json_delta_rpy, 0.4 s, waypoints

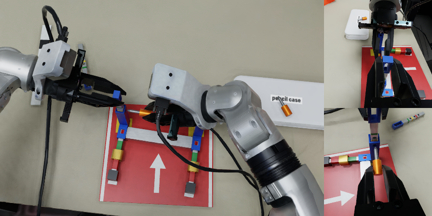R 305 42 86, -5 79 -61, 100 5 -1, 12. L 302 92 139, 6 -97 -25, -100 -6 0, 13. Camera 99 -29 689, 34 8 -94, 23 -97 0

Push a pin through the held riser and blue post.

{"right": {"position": {"x": -0.1, "y": 5.3, "z": -0.7}, "rotation": {"roll": 0.2, "pitch": 0.2, "yaw": 0.2}, "grip": 0.00}, "left": {"position": {"x": 0.1, "y": 0.1, "z": -0.7}, "rotation": {"roll": 0.0, "pitch": 0.2, "yaw": 0.0}, "grip": 0.00}}
